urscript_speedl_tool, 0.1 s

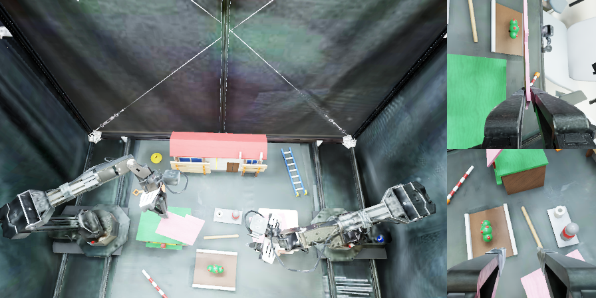R 109 1021 160, -63 77 12, 31 10 95, 33. L -173 981 228, 46 68 -57, -4 -63 -78, 4. Camera 1238, 2 90 43, 100 -2 0

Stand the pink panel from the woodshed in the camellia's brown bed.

speedl(in_tool([0.002, -0.001, -0.002, 0.00, 0.00, 0.00]), a=5) # right
rq_move(129) # right
speedl(in_tool([0.111, -0.025, 0.178, 0.25, 0.60, 0.92]), a=5) # left
rq_move(255) # left
